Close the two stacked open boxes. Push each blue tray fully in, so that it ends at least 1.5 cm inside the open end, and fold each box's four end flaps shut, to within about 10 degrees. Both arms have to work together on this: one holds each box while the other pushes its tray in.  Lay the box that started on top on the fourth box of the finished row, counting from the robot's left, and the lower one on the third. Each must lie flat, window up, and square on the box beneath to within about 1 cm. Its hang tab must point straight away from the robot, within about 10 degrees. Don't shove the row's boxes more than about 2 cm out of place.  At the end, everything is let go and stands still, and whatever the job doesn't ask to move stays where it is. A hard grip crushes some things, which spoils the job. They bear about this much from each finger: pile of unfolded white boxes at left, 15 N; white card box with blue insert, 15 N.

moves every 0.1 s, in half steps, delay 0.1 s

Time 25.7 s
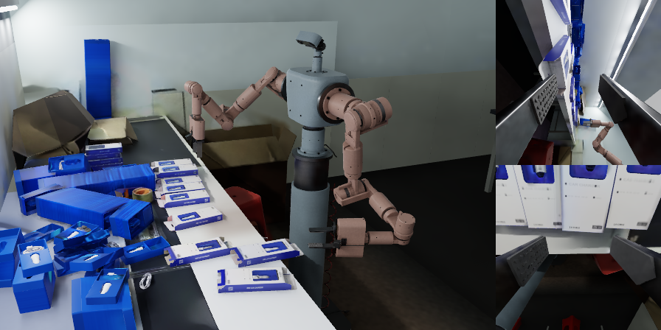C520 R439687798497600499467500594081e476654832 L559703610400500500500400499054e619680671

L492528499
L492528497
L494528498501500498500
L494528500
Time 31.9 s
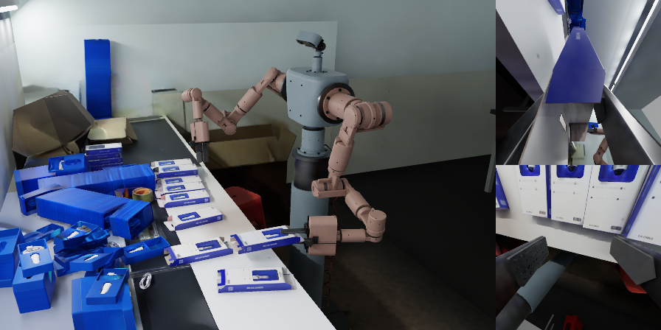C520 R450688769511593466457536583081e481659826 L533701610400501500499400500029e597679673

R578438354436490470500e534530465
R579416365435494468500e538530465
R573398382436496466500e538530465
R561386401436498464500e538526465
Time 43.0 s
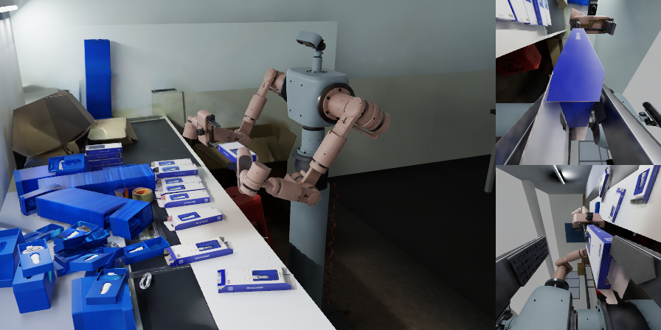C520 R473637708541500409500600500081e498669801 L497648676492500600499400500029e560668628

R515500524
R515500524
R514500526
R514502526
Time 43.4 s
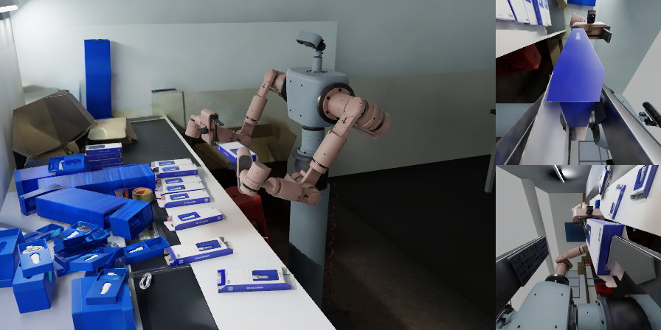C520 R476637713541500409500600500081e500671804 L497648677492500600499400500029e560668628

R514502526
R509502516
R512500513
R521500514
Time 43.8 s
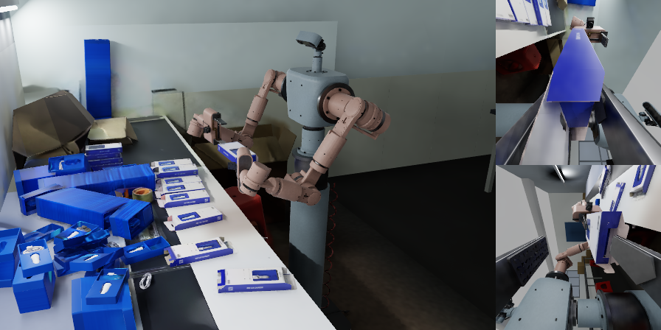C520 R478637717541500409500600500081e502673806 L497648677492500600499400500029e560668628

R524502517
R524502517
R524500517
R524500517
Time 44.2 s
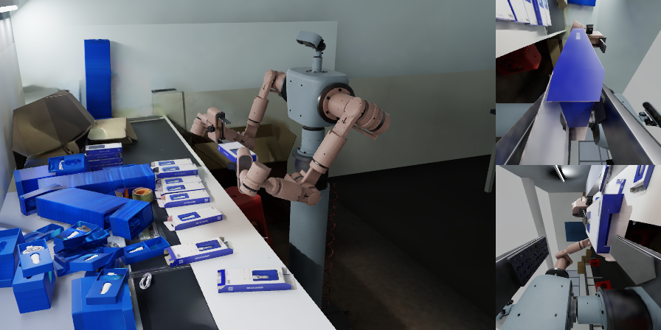C520 R483637720541500409500600500081e505675808 L497648677492500600499400500029e560668628

R518502515
R521502512
R526502511
R528502512
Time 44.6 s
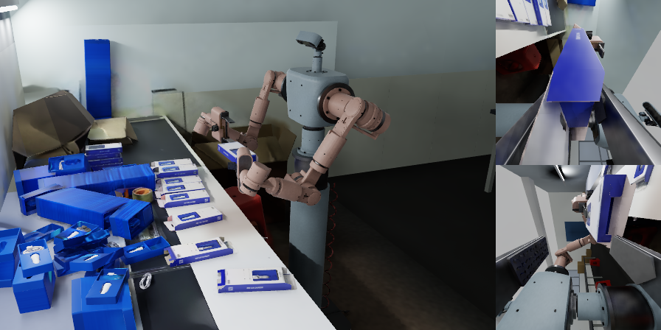C520 R487637723541500409500600500081e508677810 L497648677492500600499400500029e560668628

R526502511
R526502511
R521502507
R513502492
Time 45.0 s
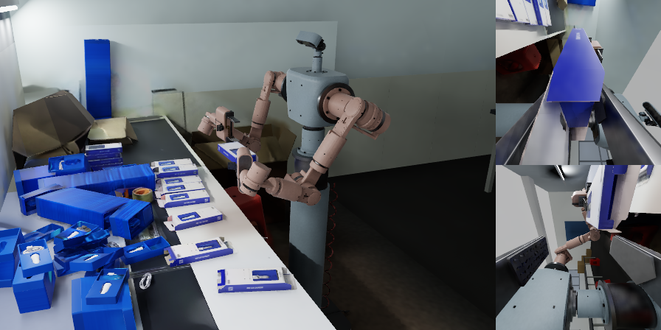C520 R493637725541500409500600500081e512679811 L497648677492500600499400500029e560668628

R510500478
R507500479
R493500483
R480500484
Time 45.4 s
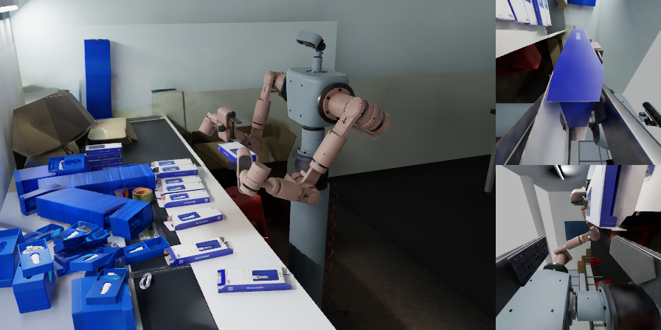C520 R494637723541500409501600501081e513679810 L497648677492500600499400500029e560668628

R476498483
R481498487
R490498481
R497500473
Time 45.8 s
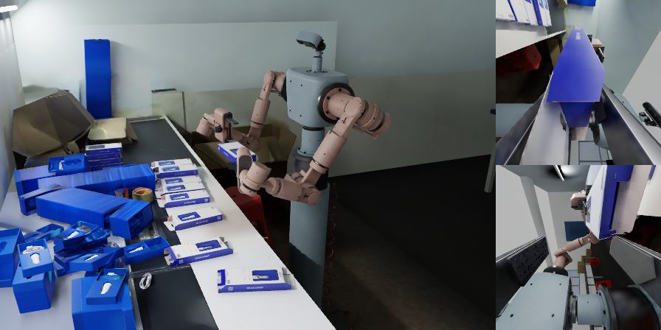C520 R490637719541500409501600501081e511678808 L497648677492500600499400500029e560668628

R500500470
R501498479
R501498492
hold
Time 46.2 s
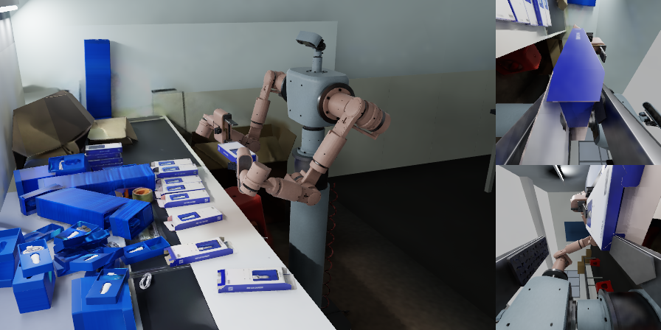C520 R490637715541500409501600501081e511677805 L497648676492500600499400500029e560668628

R490500505
R480500510
R474498512
R472498511
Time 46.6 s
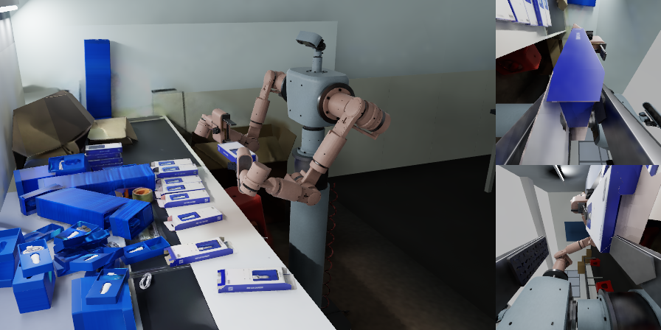C520 R488637716541500409501600500081e509676806 L497648676492500600499400500029e560668628

R472498513
R474500514
R474500514
R472500511
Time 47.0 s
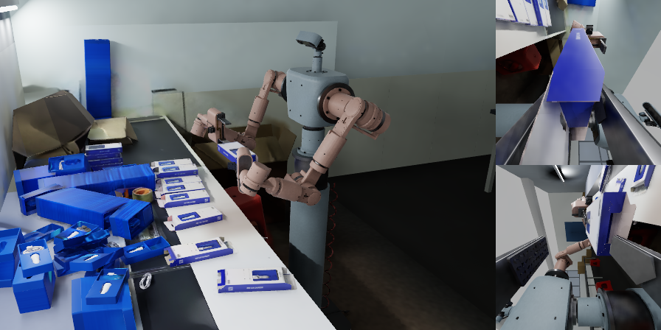C520 R482637718541500409501600500081e505675807 L497648676492500600499400500029e560668628

R481510506
R487522500
R491528497
R492528497
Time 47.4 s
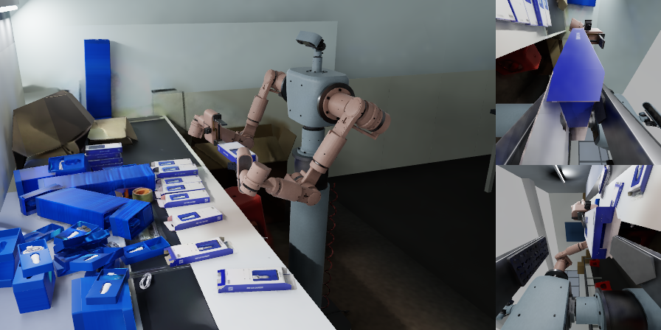C520 R478639719541500409500600500081e503674808 L497648676492500600499400500029e560668628

R494518498
R502506488
R510498478
R510498484
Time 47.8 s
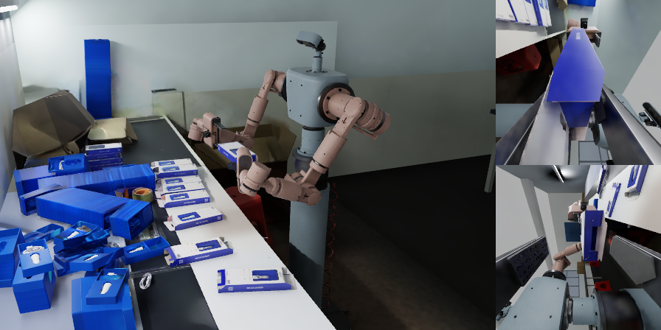C520 R478642718541500409500600500081e503674808 L497648677492500600499400500029e560668628

R506482489
R505466491
R508472484
R511484476
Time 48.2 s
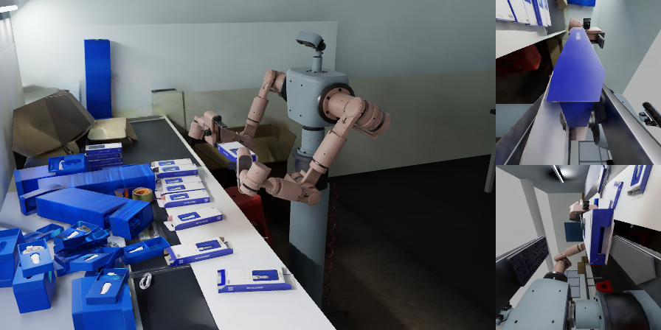C520 R479639715541500409501600501081e503674806 L497648677492500600500400500029e560668628

R511492474
R511492476
R504500495
R495506513
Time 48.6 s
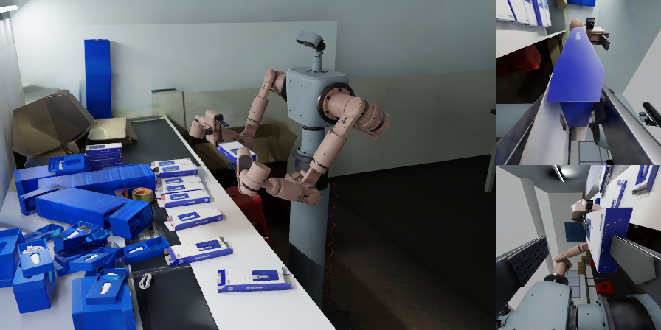C520 R481637711541500409501600501081e504673803 L497648676492500600500400500029e560668628

R491508518
R493506512
R498510506502500501464
R499516502502500501464
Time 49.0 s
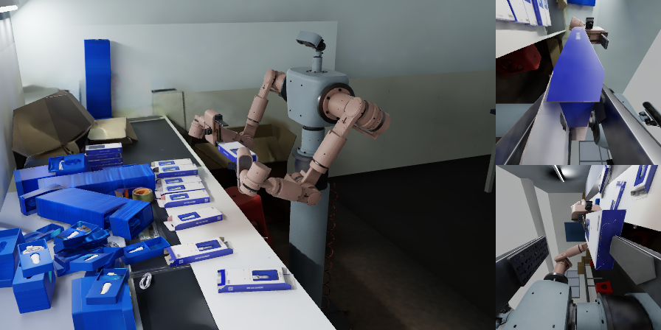C520 R480638713541500409500600500071e503673804 L497648677492500600500400500029e560668628

R499518502500500500485
R499516502
R499514502
R500512500
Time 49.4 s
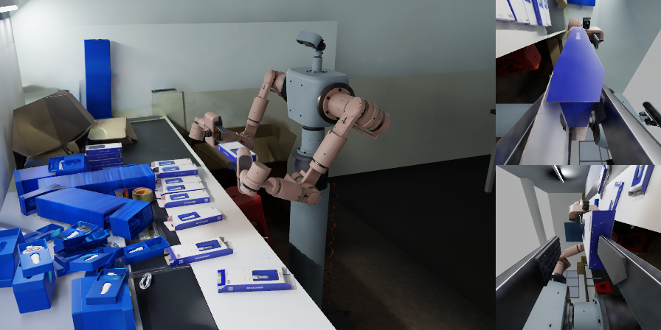C520 R480641713541500409500600500048e504674805 L497648677492500600500400500029e560668628

R502510501
R499510502
R499510502
R500508500
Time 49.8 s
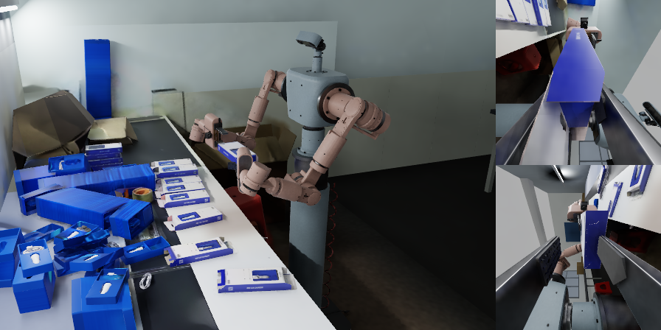C520 R480643714541500409500600500047e505674806 L497648677492500600500400500029e560668628

R500508500
R500508500
R502506501
R499506502
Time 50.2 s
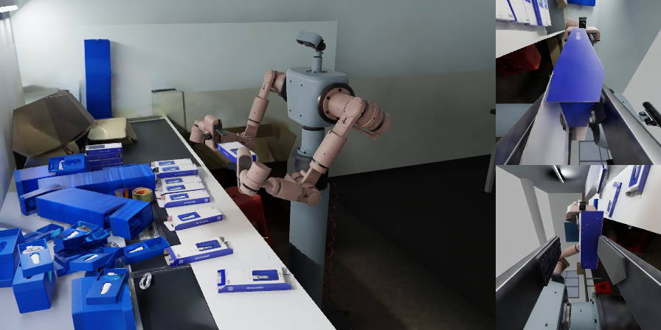C520 R479644714541500409500600500047e505675806 L497648677492500600500400500029e560668628

R499506502
R500506500
R500504500
R500504500
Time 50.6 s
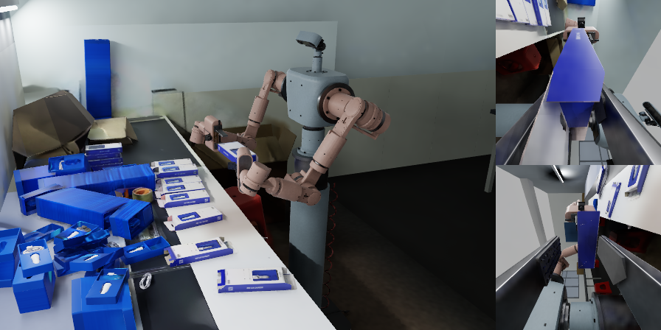C520 R479645714541500409500600500047e506675806 L497648677492500600500400500029e560668628

R502506501
R500506500
R500506500
R499506502
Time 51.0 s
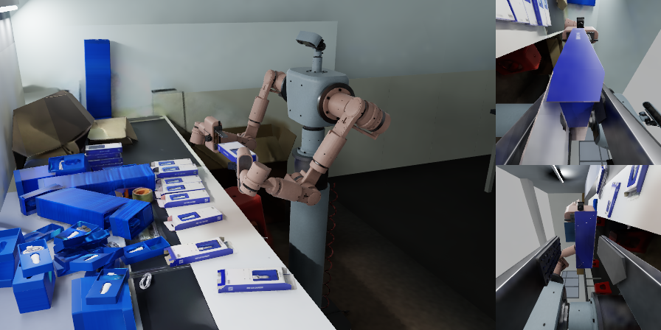C520 R479646714541500409500600500047e506675806 L497648677492500600500400500029e560668628

R499504502
hold
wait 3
R505502493
R509502488
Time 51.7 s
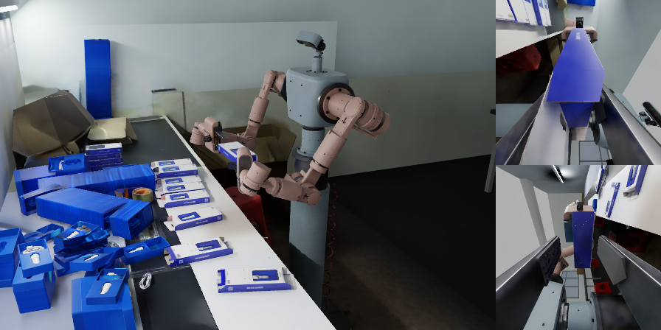C520 R479647714541500409500600500047e506675806 L497648677492500600500400500029e560668628

R509502486
R507502486
R507502488
R506502489
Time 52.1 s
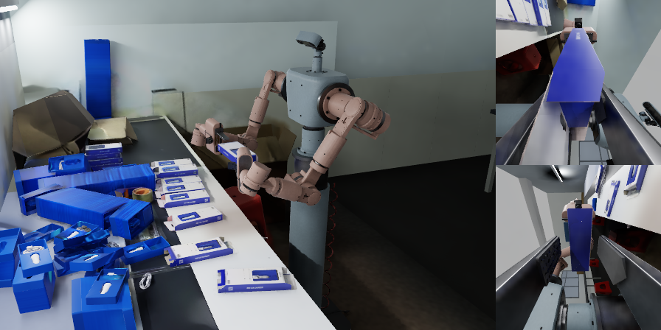C520 R481648712541501409500600501047e508675805 L497648677492500600500400500029e560668628

R505502491
R505500491
R505500491
R505500493
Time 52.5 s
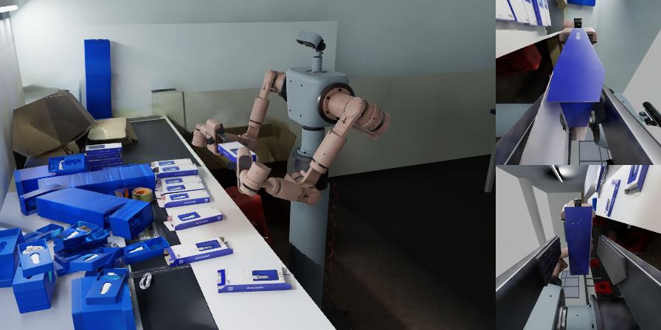C520 R482648710541501409501600501047e508676804 L497648677492500600500400500029e560668628

R505500493
R504500495
R504500495
R502500494
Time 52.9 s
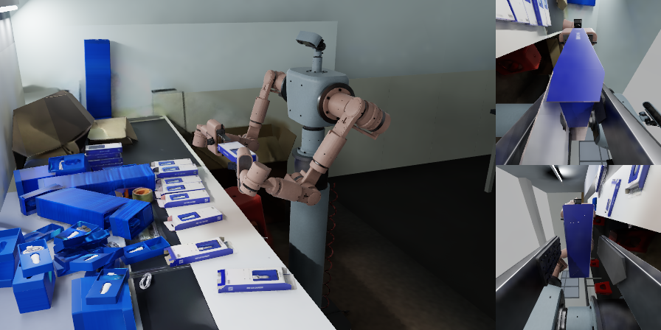C520 R483648709541500409501600501047e509676804 L497648677492500600500400500029e560668628

R502500494
R502500494
R504500495
R503500497
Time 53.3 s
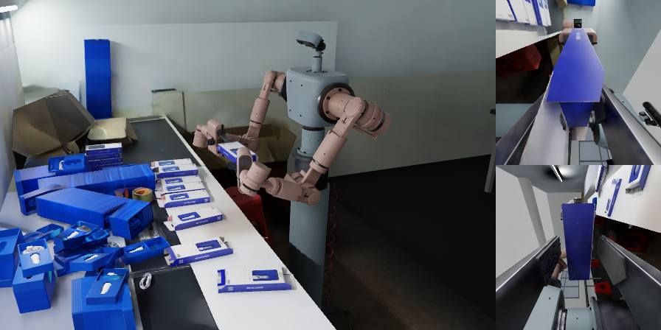C520 R483648708541501409500600501047e509676803 L497648677492500600500400500029e560668628

R503500497
R502500494
R502500494
R504500495
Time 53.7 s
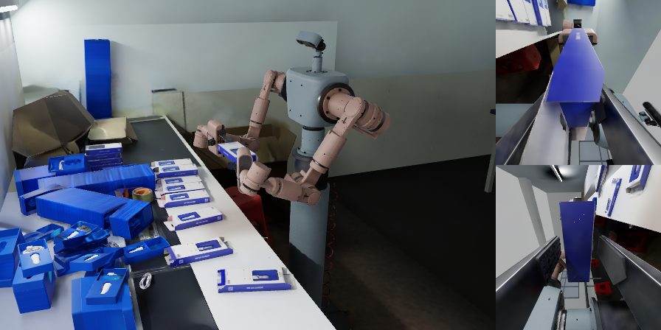C520 R484649707541501409500600501047e510676803 L497648677492500600500400500029e560668628

R503500497
R501502498500500500495
R501500498500500500495
R500500500500500500495
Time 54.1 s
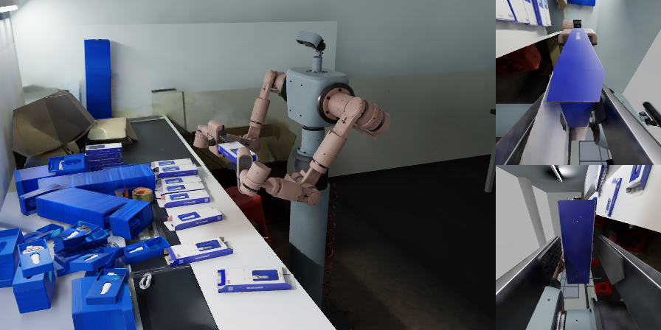C520 R484649706541501409500600501044e510676803 L497648677492500600500400500029e560668628

R500500500500500500495
R500500500500500500495
R500500500500500500495
R500500500500500500495
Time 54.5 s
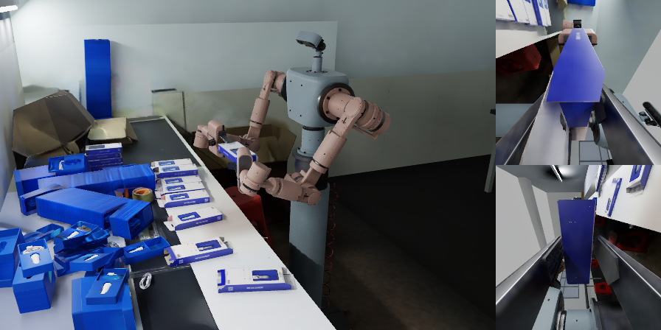C520 R484649706541501409500600501038e510676802 L497648677492500600500400500029e560668628

R500500500500500500495
R500500500500500500495
R500500500500500500495
R500500500500500500495
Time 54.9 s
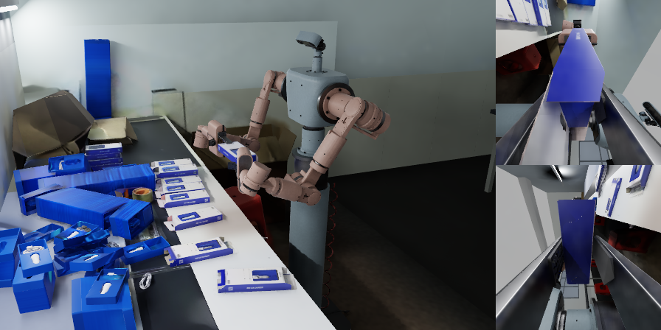C520 R484649706541501409500600501032e510676802 L497648677492500600500400500029e560668628

R500500500500500500495
R500500500500500500495
hold
hold
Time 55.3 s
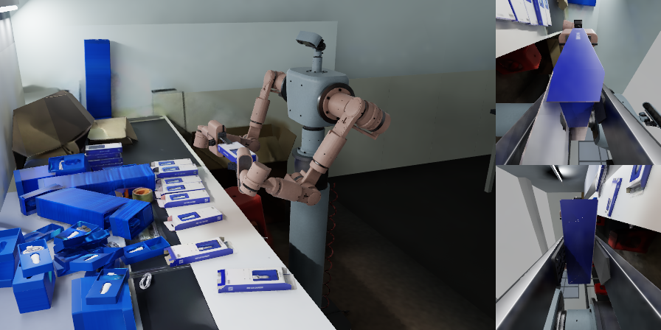C520 R484649706541500409500600501029e510676802 L497649677492501600499400500029e560668628

hold
R500500500500500500507
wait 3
L500500500500500500540
L500500500500500500540
L500500500500500500531
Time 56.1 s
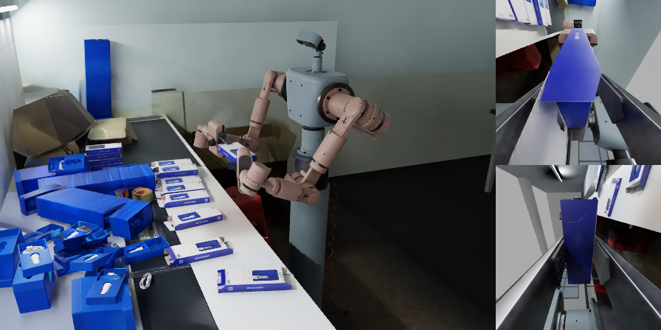C520 R484649706541501409500600501029e510676802 L497649677492500600499400500060e560668628

L500500500500500500514
L500500500500500500505
hold
hold
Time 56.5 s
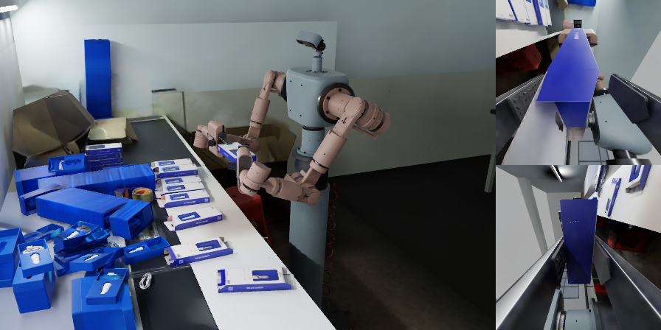C520 R484649706541501409500600501029e510676802 L497649677492500600499400500082e560668628

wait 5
L488504498498496499500e499498497
L454514486498486493500e498498493
L412532466497472486500e497494486
L376554444493458483500e496492482
L353578417488448481500e496490477
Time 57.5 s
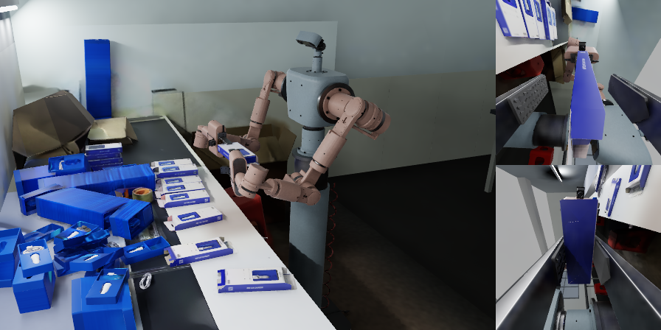C520 R484649706541501409500600501029e510676802 L484653673478503598492400501082e560668627

L345600388482442479500e495488473
L352614363477440481500e496486471
L370620342473442482500e496486471
L395620332469444485500e495486473
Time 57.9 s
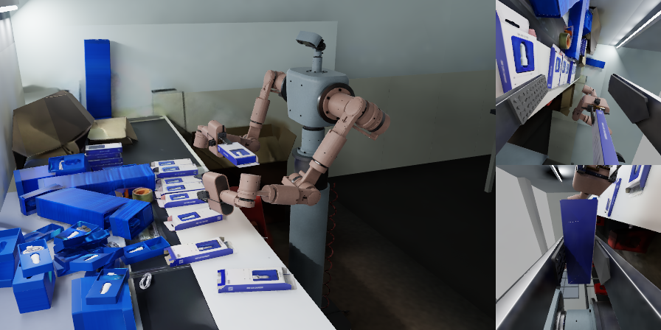C520 R484649706541501409500600501029e510676802 L453674649442521579477403508082e559665622

L421606335470452489500e498488476
L448588356474462490500e497488480
L466564383477470492500e497490484
L483536430485482495500e499496491
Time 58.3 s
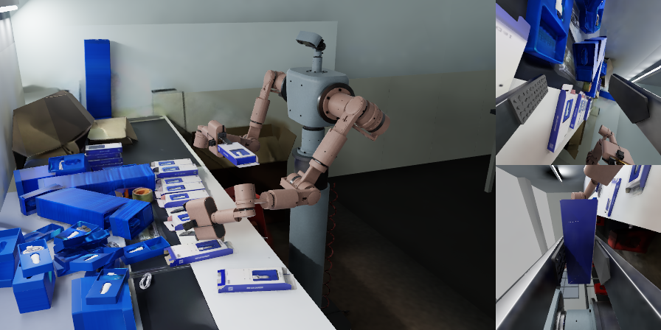C520 R484649706541501409500600501029e510676802 L438695617423539550465408518082e558663617

L495514473494494498500e501498496
L500502494
hold
hold
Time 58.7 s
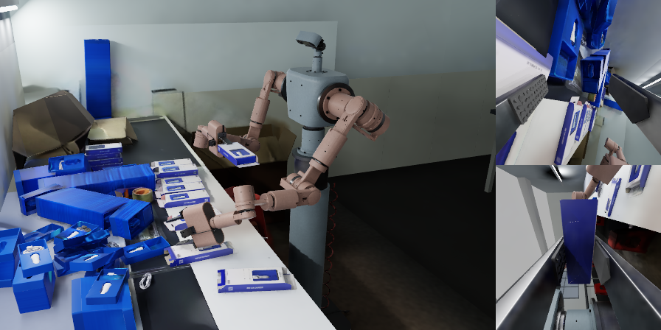C520 R484649706541501409500600501029e511676802 L436698610421542544463409520082e558662616

hold
R499496497498502499500e504502499
R497490497491506501500e516506502
R496480494480510501500e532512501
R491472495471516502500e548518503
R481466500465524502500e563522504
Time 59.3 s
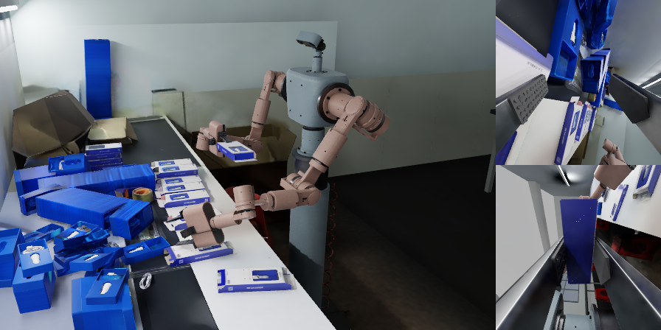C520 R483646705536492407498600491029e515678803 L436698610421542544463409520082e558662616

R469464508462532499500e577522505
R457466518462542499500e590522505
R442474532463550497500e600518506
R428488551467556492500e606512507
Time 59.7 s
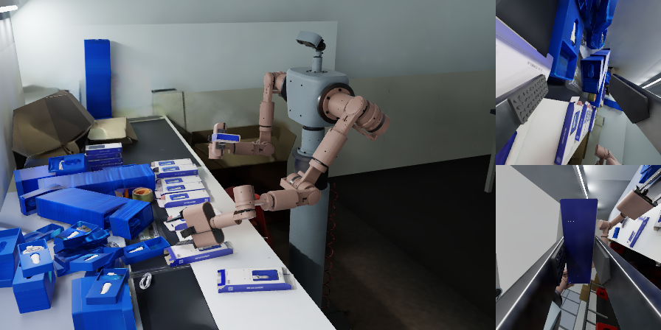C520 R476638708512467407489593465029e531682804 L436698610421542544463409520082e558662616

R417506570472562488500e611506506
R413530588480568484500e615498506
R414558603490570481500e616492508
R420584616498570476500e612484507
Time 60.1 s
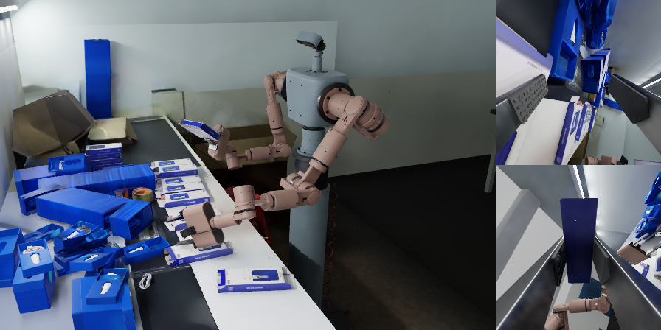C520 R458640723468451419475587458029e553683805 L436698610421542544463409520082e558662616

R431608626506568472500e609476505
R451626629512562468500e602472505
R473636628517554466500e594468504
R492638623519548464500e584464503
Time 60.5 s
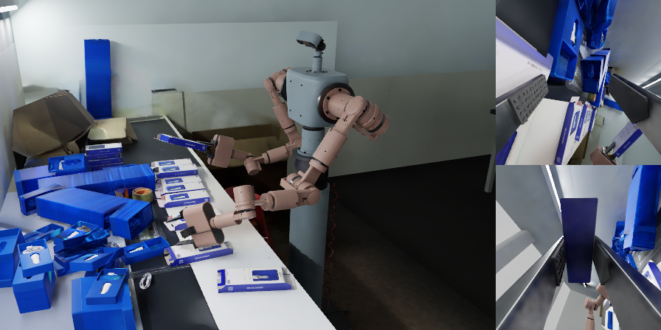C520 R445662749426466443475594476029e574678806 L436698610421542544463409520082e558662616

R507634611520540467500e574464501
R519620594518532468500e561468501
R525598577516524474500e549472501
R525572554511516481500e536478500
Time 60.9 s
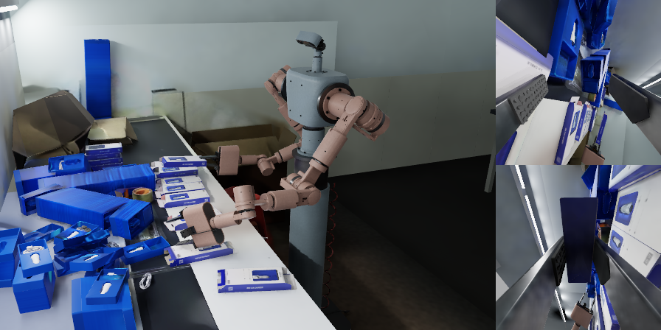C520 R445688770407492463493600495029e587672806 L436698610421542544463409520082e558662616

R517542530509510488500e522486499
R507516511502504494500e508494501
R501502503
hold
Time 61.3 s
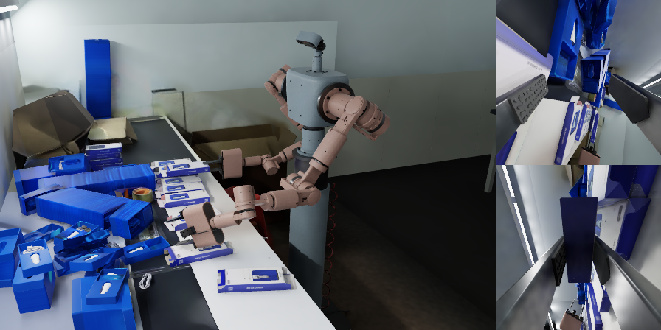C520 R448696777405501469500600501029e592669807 L436698610421542544463409520082e558662616

hold
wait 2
R500512500
R503524499
R503530497
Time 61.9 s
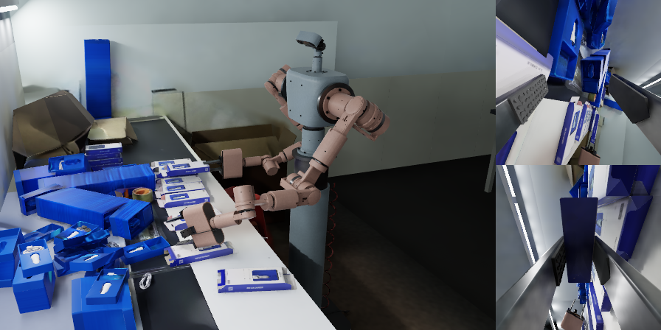C520 R449697776405500468500600500029e591669806 L436698610421542544463409520082e558662616

R501528498502502501500
R500518500
R499518504
R498524506
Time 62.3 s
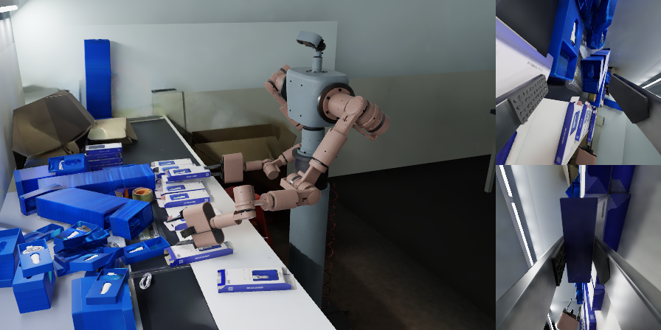C520 R449702776405501469500600501029e590670804 L436698610421542544463409520082e558662616

R495524507
R495520507
R498516506
R499508504500500500519
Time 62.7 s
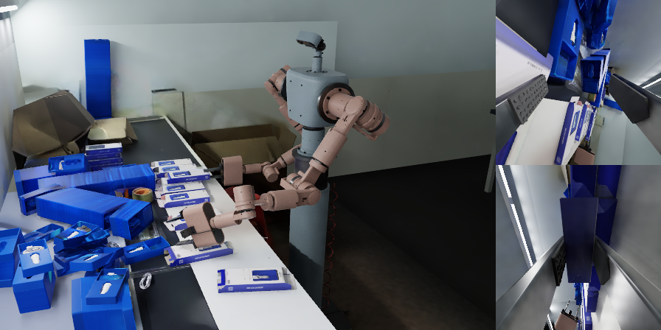C520 R448707777405500469500600500029e588671804 L436698610421542544463409520082e558662616

R499502502500500500519
R500500500500500500507
hold
hold
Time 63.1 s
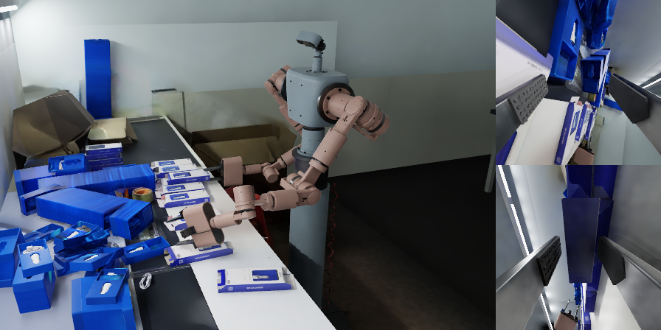C520 R448707777405500469500600500047e588671805 L436698610421542544463409520082e558662616

hold
R511500504
R523500508
R528502510
R528502510
R528500510
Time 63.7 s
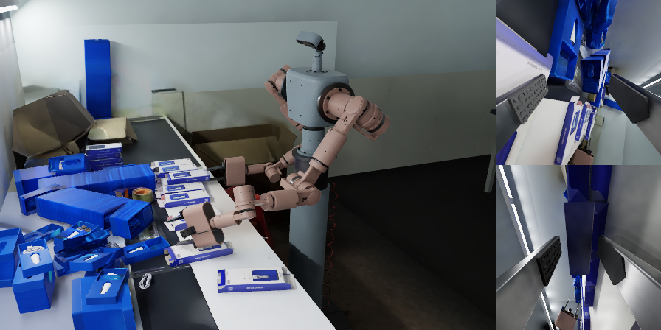C520 R452707779405500469500600500047e590670806 L436698610421542544463409520082e558662616

R519500505
R518482504500500500535
R517460506500500500535
R505450504500498500512
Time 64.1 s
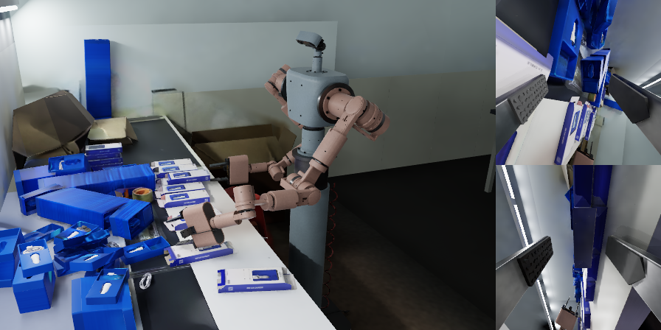C520 R456704781405500469500600501075e594668806 L436698610421542544463409520082e558662616

R492446499
R481466495
R476490491
R472502490
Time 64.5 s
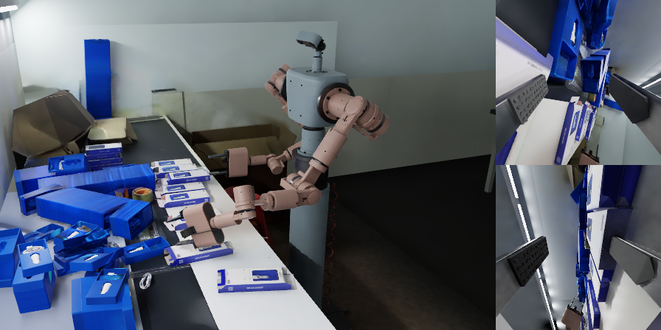C520 R454696780405500469500600501081e596666808 L436698610421542544463409520082e558662616

R472498490
R479498493
R479500493
R477500492
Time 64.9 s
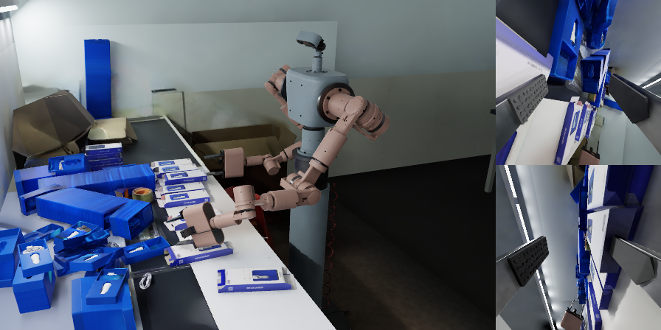C520 R449696779405500469500600501081e593669808 L436698610421542544463409520082e558662616

R476498491
R477500492
R481500493
R483498494
